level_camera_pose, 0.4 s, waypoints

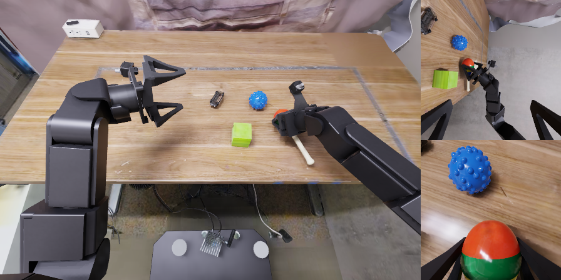R 238 478 353, -23 77 60, 93 -1 37, 58. L -65 305 300, 91 17 39, 16 -99 7, 97. Base. Camera 513, 1 87 50, 100 -2 0
R560620338477577560593499537058 L484576325591517539516401507097 B500500500

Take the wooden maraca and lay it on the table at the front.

R560621338477577559593499537017 L484576325591517539516401507098
